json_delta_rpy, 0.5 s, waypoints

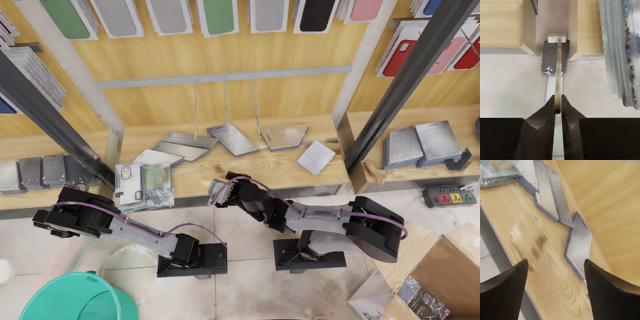R 211 71 422, 68 67 -29, 68 -45 58, 59. L 207 581 226, 73 -1 -68, 3 -100 4, 6. Camera -180 24 1282, 48 0 -88, -5 -100 -2

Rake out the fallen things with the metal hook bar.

{"right": {"position": {"x": -0.1, "y": -0.2, "z": -0.3}}, "left": {"position": {"x": -74.6, "y": -2.3, "z": -6.9}, "rotation": {"roll": 1.5, "pitch": 3.3, "yaw": 0.3}, "grip": 0.00}}
